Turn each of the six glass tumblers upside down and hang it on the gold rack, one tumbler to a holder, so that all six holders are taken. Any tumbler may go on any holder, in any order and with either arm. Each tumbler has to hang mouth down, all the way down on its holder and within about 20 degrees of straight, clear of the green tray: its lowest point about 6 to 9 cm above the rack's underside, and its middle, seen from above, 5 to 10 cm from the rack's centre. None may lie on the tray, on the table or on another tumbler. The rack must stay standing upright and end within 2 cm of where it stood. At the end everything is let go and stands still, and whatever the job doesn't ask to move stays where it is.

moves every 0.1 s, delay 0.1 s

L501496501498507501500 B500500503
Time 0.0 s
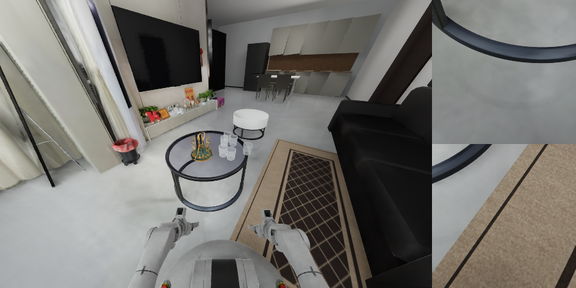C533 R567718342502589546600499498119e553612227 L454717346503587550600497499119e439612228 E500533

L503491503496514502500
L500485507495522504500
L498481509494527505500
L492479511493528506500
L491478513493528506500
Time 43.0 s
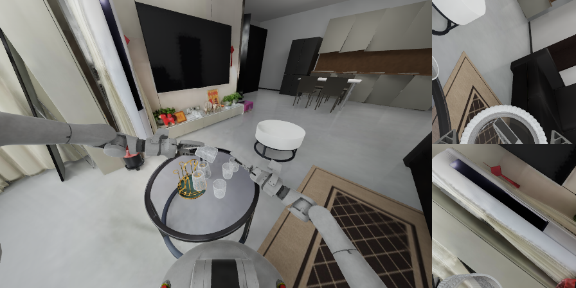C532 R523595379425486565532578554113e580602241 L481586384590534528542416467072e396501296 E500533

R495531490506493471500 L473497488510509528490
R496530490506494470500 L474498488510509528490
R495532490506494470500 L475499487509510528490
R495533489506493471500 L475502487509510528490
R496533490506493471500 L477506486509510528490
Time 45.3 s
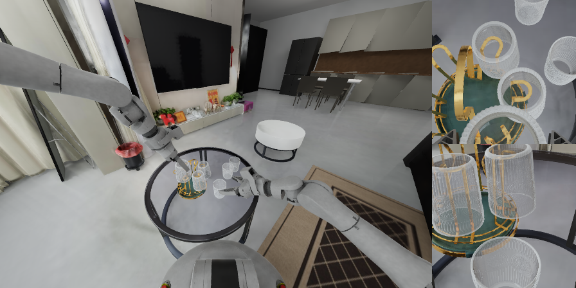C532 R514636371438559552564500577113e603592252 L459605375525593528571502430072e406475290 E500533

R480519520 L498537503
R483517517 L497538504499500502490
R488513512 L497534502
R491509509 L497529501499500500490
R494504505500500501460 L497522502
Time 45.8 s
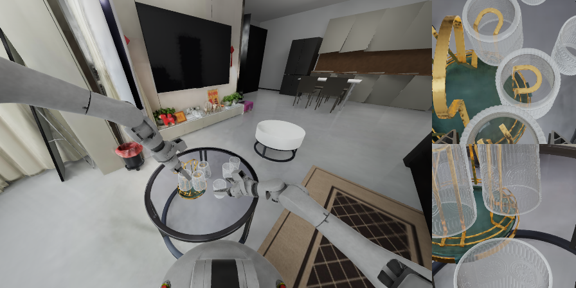C532 R507646378438558552565500576113e595596257 L459622376524594526571501430072e408483299 E500533

R496500502500499501460 L497518501
R498499500500499501476 L498510501500501500514
R498499499500500500485 L497503502500501500511
R498499499500500500485 L497500503500500501508
R498500499500500501485 L497500502
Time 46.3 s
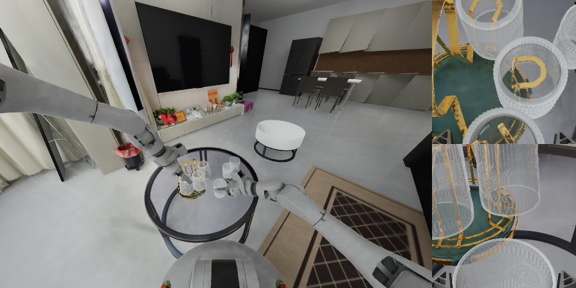C532 R506647379438558552565500576085e594596258 L459628376525594525571500429081e409486302 E500533

R498500499 L498500501
R498499498 L497500500
R499490499 L498500500
R499481499
R502469502499501505490 L497487498
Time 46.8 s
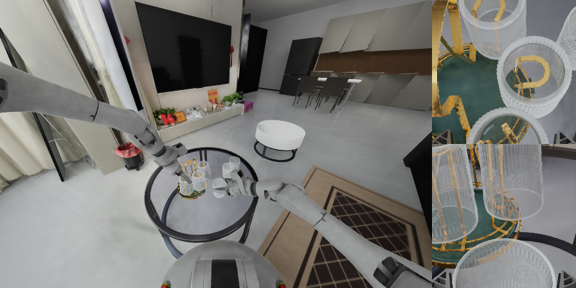C532 R505645378437558552564501577085e594596258 L458628376524594525571501430081e409486301 E500533

R503460504498502510490 L496475496
R504459503497503517490 L503461497498496490500
R504461502495504522490 L510454499497493481500
R504465502494505524490 L513460506496490476500
R504467503495505524490 L517468508495489474500
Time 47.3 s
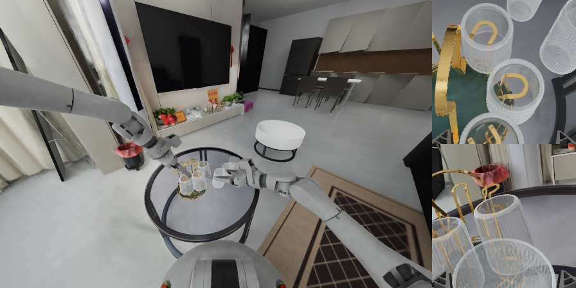C532 R507624381426542553565522573085e594596256 L461614374538590522574485434081e402484293 E500533

R504468504495505524490 L518475509495488473500
R505469504494505525490 L518479508495488473500
R505470504495506525490 L518481508495489473517
R505470505495506525490 L519481508495489472517
R505470505495505525490 L518482508495488472509
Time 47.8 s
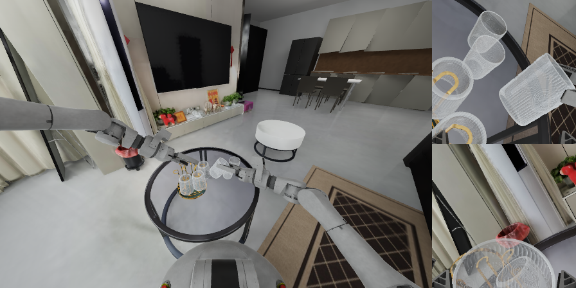C532 R510608383419513558554555564085e586600251 L471601377572564525567443452092e393494289 E500533

R507469506495505525490 L517483507494488473500
R507469506495506525490 L517483506494489473500
R507469506495506525490 L517484506494489474500
R507469505494505526490 L516486505494489474500
R508469506495505526490 L519485504494490473500e503522512
